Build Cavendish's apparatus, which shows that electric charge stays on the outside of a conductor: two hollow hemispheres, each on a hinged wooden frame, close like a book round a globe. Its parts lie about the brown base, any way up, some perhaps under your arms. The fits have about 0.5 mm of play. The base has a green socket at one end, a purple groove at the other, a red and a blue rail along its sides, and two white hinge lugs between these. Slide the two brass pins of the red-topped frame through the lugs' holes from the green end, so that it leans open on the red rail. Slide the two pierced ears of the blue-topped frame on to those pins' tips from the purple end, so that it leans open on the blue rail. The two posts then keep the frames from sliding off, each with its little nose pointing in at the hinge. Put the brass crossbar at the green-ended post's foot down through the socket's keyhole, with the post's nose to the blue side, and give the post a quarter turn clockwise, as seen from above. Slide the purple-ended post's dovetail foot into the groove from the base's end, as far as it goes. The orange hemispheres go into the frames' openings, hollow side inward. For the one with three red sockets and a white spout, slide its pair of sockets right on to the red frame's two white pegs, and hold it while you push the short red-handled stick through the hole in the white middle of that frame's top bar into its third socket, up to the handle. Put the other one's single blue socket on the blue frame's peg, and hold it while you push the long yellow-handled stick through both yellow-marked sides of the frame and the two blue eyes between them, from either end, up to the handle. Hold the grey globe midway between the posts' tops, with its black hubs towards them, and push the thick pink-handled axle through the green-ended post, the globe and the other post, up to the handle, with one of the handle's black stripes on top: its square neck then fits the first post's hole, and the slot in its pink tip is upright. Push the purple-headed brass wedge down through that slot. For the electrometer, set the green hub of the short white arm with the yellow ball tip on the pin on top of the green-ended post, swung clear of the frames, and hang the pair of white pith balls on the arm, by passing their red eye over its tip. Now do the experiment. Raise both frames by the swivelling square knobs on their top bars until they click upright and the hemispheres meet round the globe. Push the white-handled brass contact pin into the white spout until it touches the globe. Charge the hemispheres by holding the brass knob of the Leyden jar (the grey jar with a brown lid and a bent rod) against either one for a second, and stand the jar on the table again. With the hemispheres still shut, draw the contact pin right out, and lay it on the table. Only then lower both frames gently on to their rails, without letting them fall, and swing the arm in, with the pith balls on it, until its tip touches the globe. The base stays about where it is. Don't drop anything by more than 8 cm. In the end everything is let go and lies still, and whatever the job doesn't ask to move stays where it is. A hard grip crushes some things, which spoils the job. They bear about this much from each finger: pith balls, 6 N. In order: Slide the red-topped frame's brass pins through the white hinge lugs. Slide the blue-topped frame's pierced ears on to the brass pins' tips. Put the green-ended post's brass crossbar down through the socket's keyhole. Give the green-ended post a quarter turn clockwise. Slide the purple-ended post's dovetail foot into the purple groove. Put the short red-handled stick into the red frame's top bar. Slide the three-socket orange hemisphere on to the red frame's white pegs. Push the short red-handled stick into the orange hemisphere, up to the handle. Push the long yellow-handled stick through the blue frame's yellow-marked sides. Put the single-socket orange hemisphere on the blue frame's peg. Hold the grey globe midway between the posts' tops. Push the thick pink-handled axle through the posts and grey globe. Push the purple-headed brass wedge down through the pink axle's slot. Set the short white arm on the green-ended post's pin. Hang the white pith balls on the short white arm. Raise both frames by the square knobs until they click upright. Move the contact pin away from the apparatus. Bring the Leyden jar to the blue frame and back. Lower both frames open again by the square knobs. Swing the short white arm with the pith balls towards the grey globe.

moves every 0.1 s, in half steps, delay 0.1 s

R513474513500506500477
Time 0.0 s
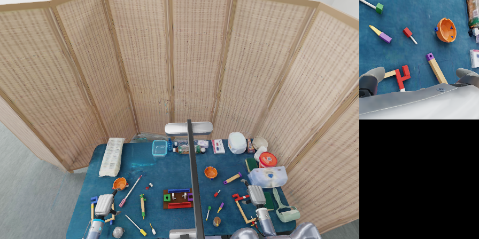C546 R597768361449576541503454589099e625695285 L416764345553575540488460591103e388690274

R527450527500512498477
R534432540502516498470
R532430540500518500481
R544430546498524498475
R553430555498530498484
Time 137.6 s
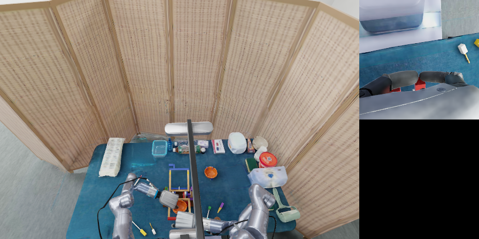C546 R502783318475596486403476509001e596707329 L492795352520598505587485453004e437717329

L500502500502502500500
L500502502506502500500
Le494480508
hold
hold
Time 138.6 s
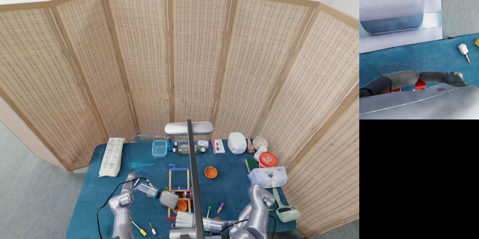C546 R502784319476596486403477509001e596706329 L492795352520598507587486452004e437717329

R500502508
R499502510
R499502512
R501504514
R501504516
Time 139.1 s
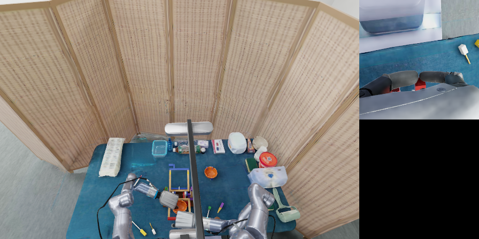C546 R501784319475596485403476508001e595706329 L492795352520598507587486452004e437717329

R500500500500500500500
hold
hold
hold
hold
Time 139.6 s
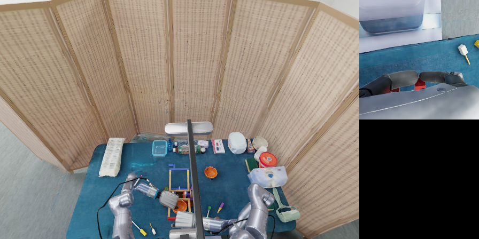C546 R501784319475596485403476508001e595706329 L492795352520598507587486452004e437717329

R502496500
R502494498504502498500
R500494498
hold
hold
hold
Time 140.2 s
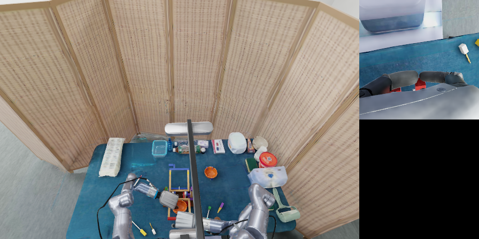C546 R502783318476596487403477508001e596706329 L492795352520598507587486452004e437716329

L500500500500498502500
L500500500498496502500
hold
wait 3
R500502504
R500504506
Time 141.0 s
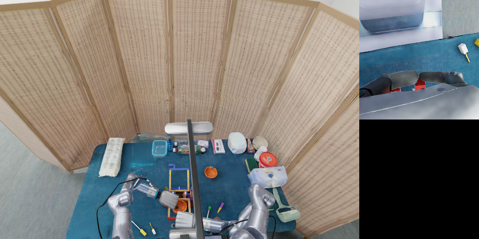C546 R502783318476596486403477509001e596706329 L492795352520598507587486453004e436715330

R500504508
R500502506
R500502508
R500502508
R501502512
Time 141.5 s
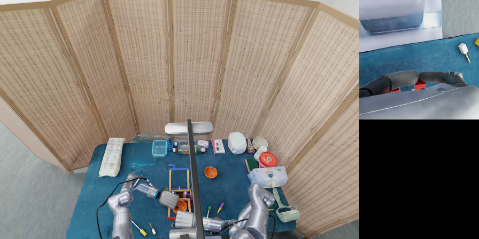C546 R501784319476596486403477508001e596706329 L492795352519598507587486453004e436715330

R500500500
R500500500500500500500
hold
hold
hold
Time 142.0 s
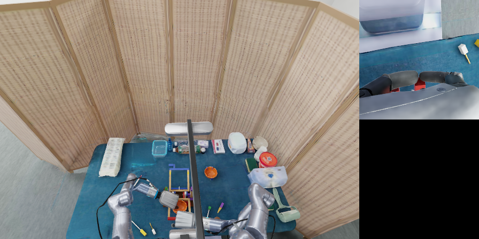C546 R501784319476596485403477508001e596706329 L492795352519598507587486453004e436715330

hold
R502498500
R504496496502502500500
R502496496
R502500496
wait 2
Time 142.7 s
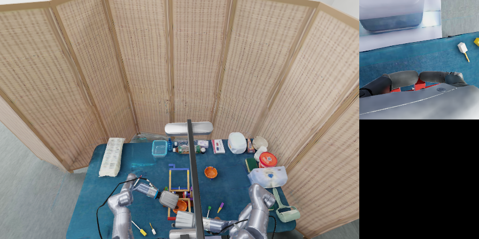C546 R502783319476596487403477509001e596706329 L492795352519598507587486453004e437717329

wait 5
L500500502500502500500
L498502504500506498500
Le515550479
hold
hold
hold
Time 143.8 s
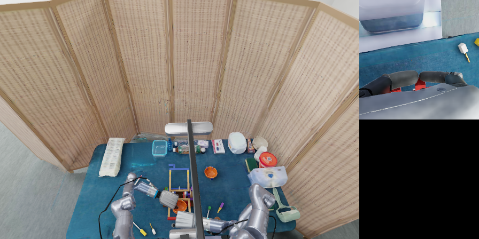C546 R502783319475596486403477509001e596706329 L492795353521598506586485451004e439722327

hold
hold
hold
R500502502
R500504506
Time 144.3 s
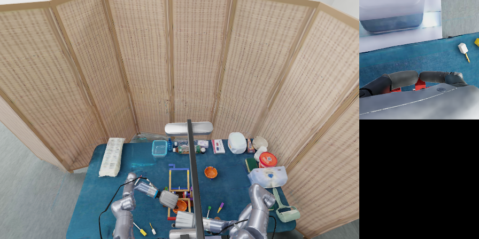C546 R502783319475596486403477509001e596706329 L492795353521598506586485451004e439722327

R500504508
R498502508
R500502508
R499502512
R499504514
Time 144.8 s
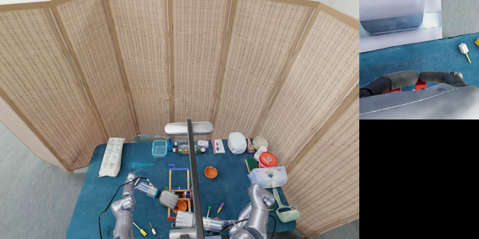C546 R502784319475596485403476509001e596706329 L492795353521598506586485451004e439723327

R499504518
R500500500500500500500
R500500500
hold
hold
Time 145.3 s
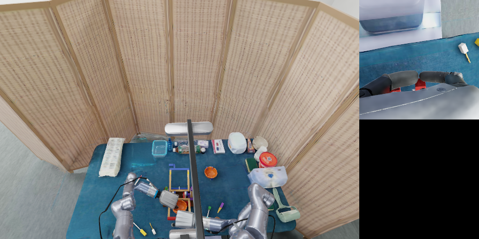C546 R502784320475596485403476509001e595706329 L492795353521598506586485451004e439722327

hold
hold
L498500500
hold
hold
hold
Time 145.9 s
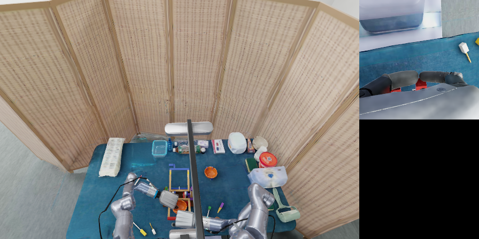C546 R502784320475596485403476509001e595706329 L492795353521598506586485451004e439722327

hold
hold
hold
L498498500
hold
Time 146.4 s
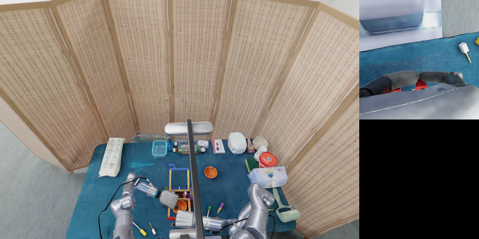C546 R502784320475596485403476509001e595706330 L492795353521598506586485451004e438721327

hold
hold
hold
hold
R500500502
R502500506
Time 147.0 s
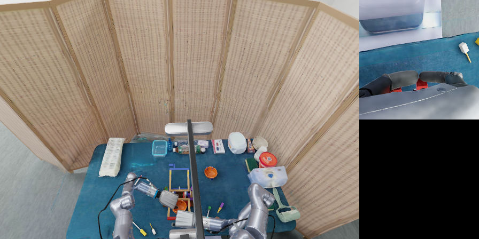C546 R502784320475596485403476509001e595706330 L492795353520598506586485451004e438720328

R502502506
R502502508
R500502508
R499502510
R500502508
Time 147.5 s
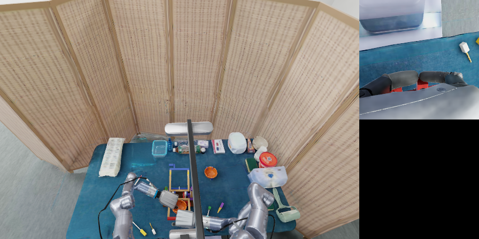C546 R502785320475596484403476508001e595706330 L492795353520598506586485451004e438720328

R500500500500500500500
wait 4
R502500504
R502502504
R502502504
R500502504
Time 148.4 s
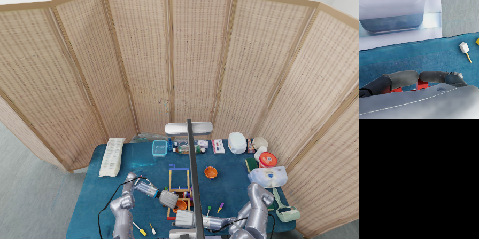C546 R502785320475596484403476508001e595706330 L492795353520598506586485451004e438720328

R500500504
R502502504
R502502504
R500500500
hold
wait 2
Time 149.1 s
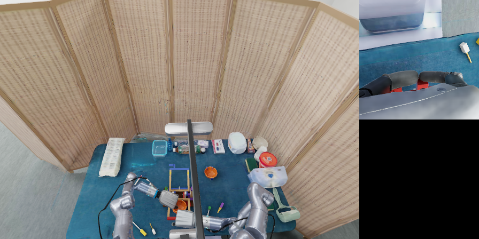C546 R502785320476596484403476508001e596705330 L492795353520598506586485451004e438720328

hold
R510482497498502500500 L500500500500500500516
R518466493498506500500 L500500500500500500516
R536456500496512500500 L500500500500500500510
R550458509492516500500 L498500502500500500505
R543468514494512500500
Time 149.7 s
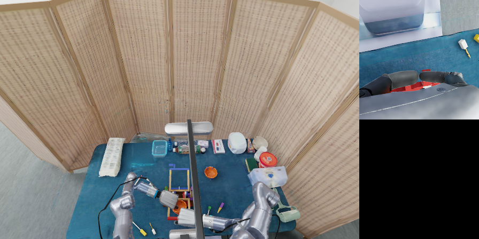C546 R508777321474595484404477516001e600699328 L492795353520598506586485451011e438718328

R545476516494514498500 L496488498
R555478523492516498500 L494474496
R561478527492518498500 L492466498
R563482529494518498500 L490454497
R563484527492520500500 L486444495500496502500
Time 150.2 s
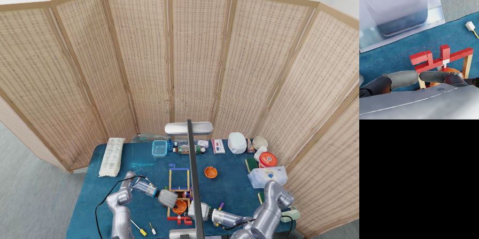C546 R523771329472594481408479534001e608685322 L490787352521598507586485451011e433706331

R565486529494520498500 L484438495
R565488529494520498500 L481450489500490502506
R565490529492520498500 L479462487504484502506
R567490529492518498500 L477468483502480504500
R566490531494518498500 L479476481502478504506
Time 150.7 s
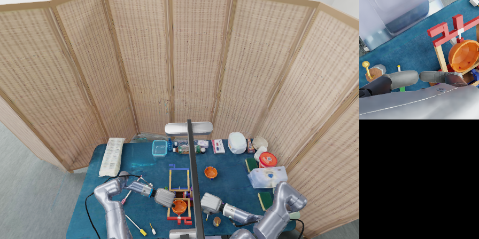C546 R539767337469593480416483552001e611675316 L485776348517598512591489461015e426687331

R566490531494520496500 L477486481504476504506
R565490529492520498500 L475492479504474504500
R565490529492520498500 L477492479504472504506
R567490529494520496500 L477492479504472502505
R565490529494520498500 L479494479502474502500
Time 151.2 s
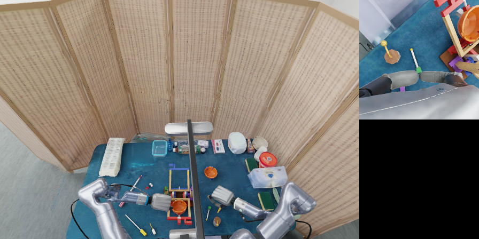C546 R554765344467592480426488566001e611667312 L480774343511597520597493479019e417677325

R567490529492520498500 L477496481502474504505
R566492531492520498500 L479496481504474504505
R564492531492518496500 L477498481504474502500
R565496529492518496500 L477502479502472502505
R566498531492520496500 L477506479502472504505
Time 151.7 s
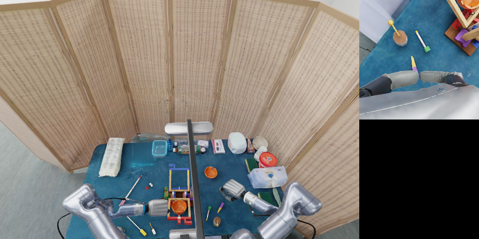C546 R570762353464591480439493579001e610661309 L475774338503596526600497500021e408675316

R565502529492520498500 L479506479502474502500
R561518527492518498500 L477510479504472502505
R559534525492518498500 L475516479504472502505
R553538523492516498500 L479518475500474500500
R530524510494510498500 L473524475504468502505
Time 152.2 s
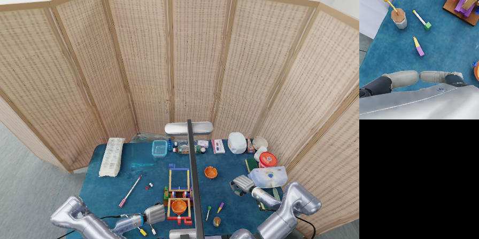C546 R585766361462591481453499588001e610661309 L469776332493595530598500521024e399683306

R508510500 L467532472506462504505
R498504496 L466544464502458502505
R498502496 L466550464504460500500
R498502496 L464558464506460502500
R498502496 L462562464506460504500
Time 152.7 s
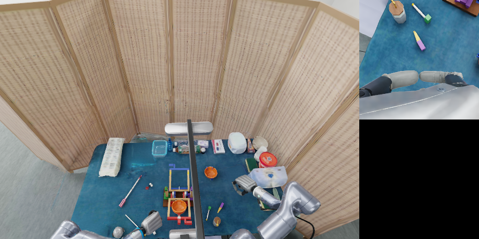C546 R586767361462591481455500589001e610663310 L461786324479592533586502551026e392704290

L477540477502474502500
L477536481504478502500
L473538483506476504500
L473542477504476504500
L485524487504486502500
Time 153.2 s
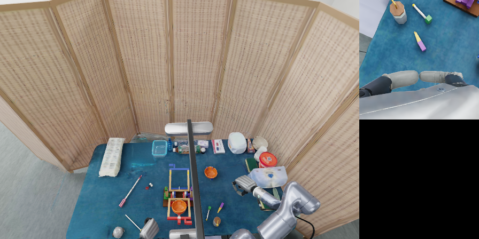C546 R586768361462591480455500589001e610663310 L455796318469590531573501569027e395720274

L487520489502488502500
L485520489502488502500
L485522489504488504500
L486520491504488504500e516518469
L488516491502490502500
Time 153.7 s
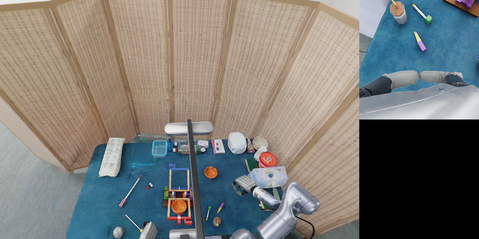C546 R586768361462591480455500589001e610663310 L453800316465589529566501575027e399726267

L488514495502492502500
L488514495502492502500
L488514493502490500500
L490510495502492500500
L494506500
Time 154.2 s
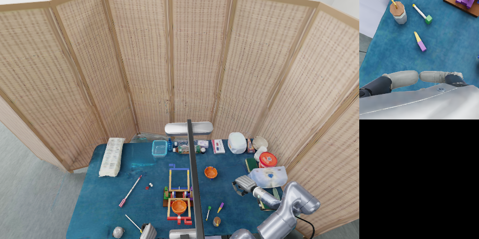C546 R586768361462591480455500589001e610663310 L451802314463589528562501579027e401728263

L496504502
L494502502
L494502500
L494502500
L496502500
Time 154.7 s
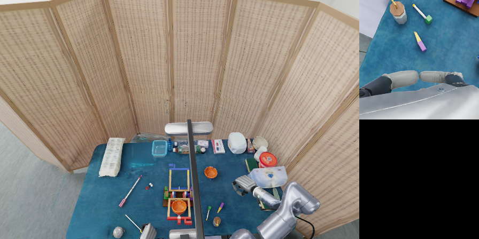C546 R586768361462591480455500589001e610663310 L451802314462588528561501579027e402729263

hold
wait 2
L492520506
L485540511
L485536511
L490524509
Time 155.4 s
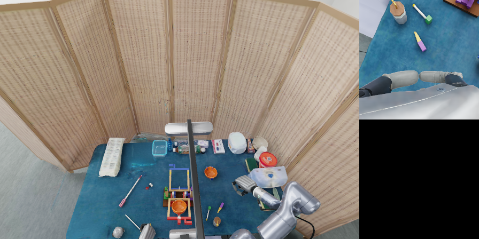C546 R586768361462591480455500589001e610663310 L449808316462588528561501579027e402730264

L496512504500502502471
L498504502500502502471
L502500500500502500490
L502500500500502500490
L500502500500500500490
L500478500
L502456500
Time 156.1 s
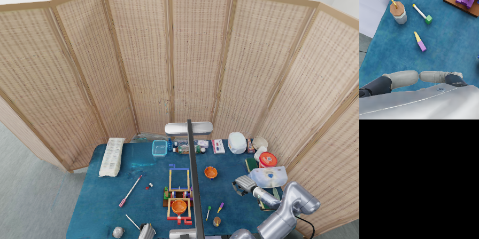C546 R586768361462591480455500589001e610663310 L448808317462588529562501579014e402729265

L500444498
L500444498
L500466498
L500488498
hold
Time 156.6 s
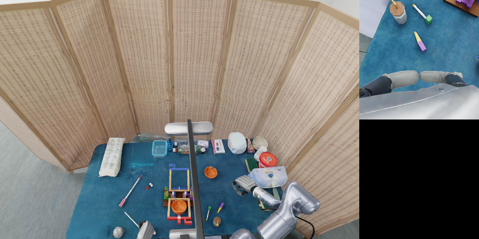C546 R586768361462591480455500589001e610663310 L448798317462588529561500579014e398724265

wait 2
L497498516503512510490
L496496534507524520490
L496494546509530524490
L494494546511530527490
L494494546511528527490
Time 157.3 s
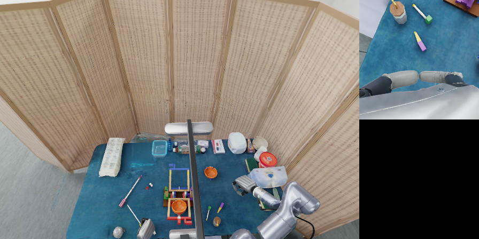C546 R586768361462591480455500589001e610663310 L448796324455579542575507566014e396721272

L494496546509528524490
L494494546509528524490
L494494548511530527490
L496494546511530525490
L494494546511528525490
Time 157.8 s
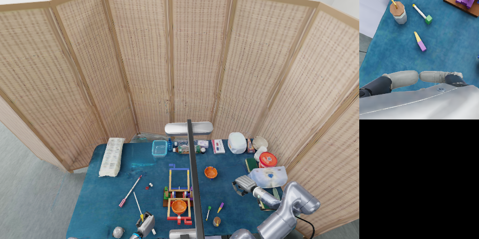C546 R586768361462591480455500589001e610663310 L446795335452565560586521547014e394716284

L494492546511528527490
L496492548511530527490
L494494548509530526490
L494494548511530527490
L496492548511530525490
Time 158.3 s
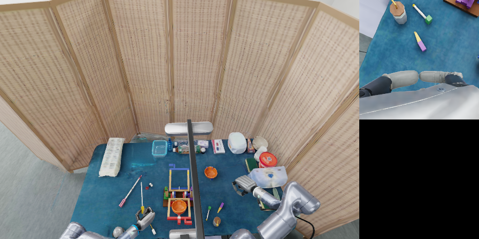C546 R586768361462591480455500589001e610663310 L445794346457548576589538526014e395708296

L496492546511528525490
L494492546511528527490
L496494544511530527490
L494494546511530527490
L494494546509530526490
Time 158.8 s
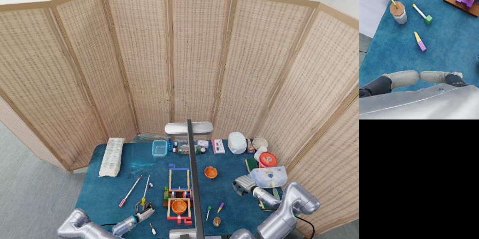C546 R586768361462591480455500589001e610663310 L444792358470532590583555508014e398700306

L494494546509530526490
L494494546511530527490
L494494546511528527490
L494494548511528527490
L494492548511530527490
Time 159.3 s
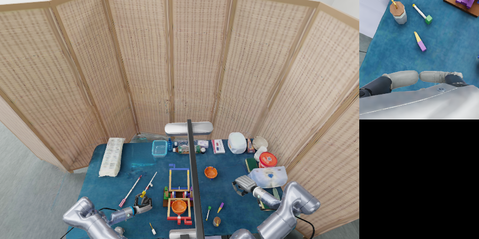C546 R586768361462591480455500589001e610663310 L443791369488520597569572494014e404694315

L492492546511530527490
L494492546511530527490
L494494546511530527490
L494494548511528527490
L496494546511528527490
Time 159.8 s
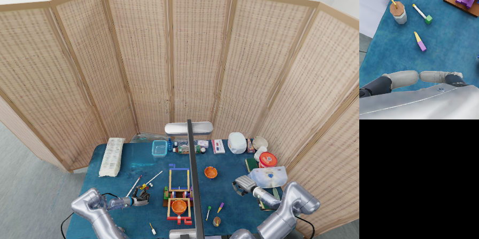C546 R586768361462591480455500589001e610663310 L442789380510511599548587486014e411690322

L498494546511530527490
L496494546511530527490
L498492546511530525490
L498492546511530525490
L498494544509530524490
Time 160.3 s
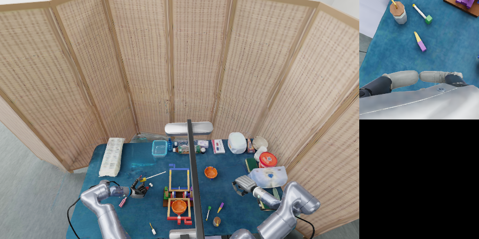C546 R586768361462591480455500589001e610663310 L441787391533507594523596485014e419689328

L498494540509526522490
L501496528507518516490
L505504520503512510490
L509510516502510508490
L511508515502508506490
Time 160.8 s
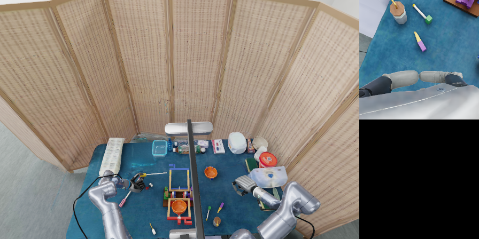C546 R586768361462591480455501589001e610663310 L440787398546508588507599487014e424692330

L509506512502506504490
L507508512502506504490
L507508512502506504490
L507508512502506506490
L504506508502504504490
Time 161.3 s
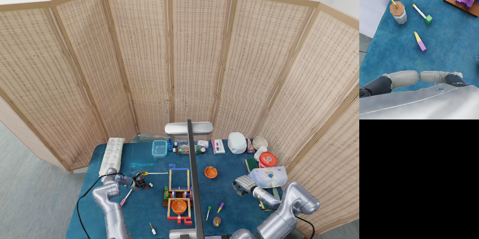C546 R586768361462591480455501589001e610663310 L442789401550509586503599489014e426696331

L504502504
hold
hold
hold
L504502498
L506500498502498498490
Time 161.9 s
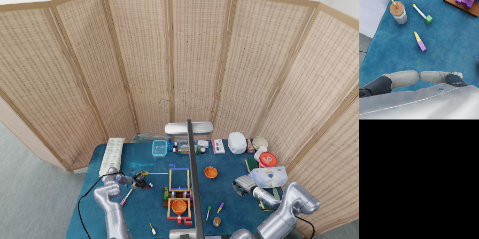C546 R586768361462591480455501589001e610663310 L442789402551509586502599489014e427696331

L506498500
L502496504
L502496504
L504498504
L506498504
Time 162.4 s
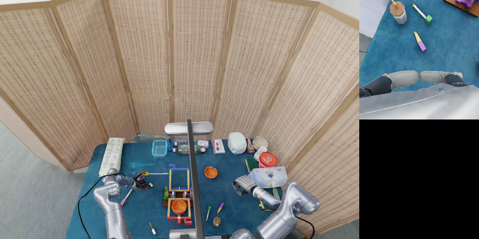C546 R586768361462591480455501589001e610663310 L443790401550508586503599490014e427696331

L506498502
L506498500
L504498500
L506498502
L508498502
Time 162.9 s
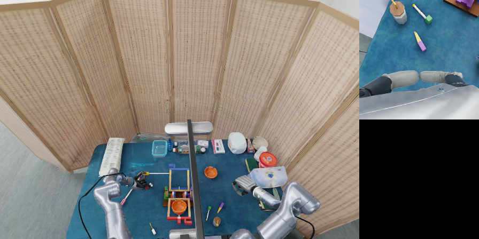C546 R586768361462591480455501589001e610663310 L444790401550508586503599490014e427695332

L512498503
L516498501
L500500500
L500500500500500500490
hold
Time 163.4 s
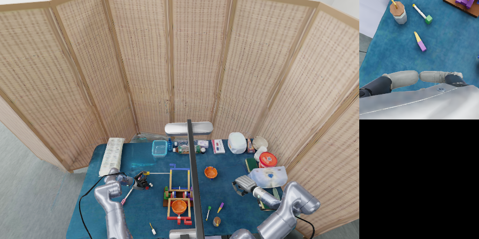C546 R586768361462591480455501589001e610663310 L445790402549507587502599490014e428695332

hold
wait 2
L496500500
L494500500
L490500499
L490500499
